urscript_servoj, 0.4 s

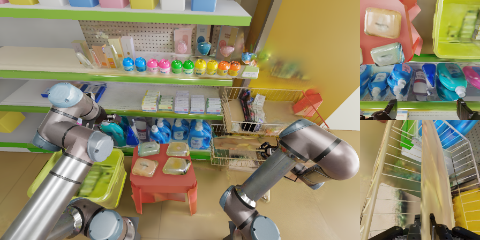R joints 37 -52 114 -151 -48 29, 570 -567 294, 52 41 -75, 82 0 57, 15. L joints 71 -126 111 -102 -81 -16, 377 376 762, 47 0 -88, 0 100 0, 88. Camera -124 36 1320, 69 1 -72, 3 -100 2
servoj([0.6380, -0.9027, 1.9956, -2.6278, -0.8407, 0.5009]) # right
rq_move(211) # right
servoj([1.2419, -2.1961, 1.9412, -1.7763, -1.4122, -0.2831]) # left
rq_move(0) # left

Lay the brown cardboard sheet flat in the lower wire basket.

servoj([0.6318, -0.9161, 2.0084, -2.6213, -0.8434, 0.4932]) # right
rq_move(139) # right
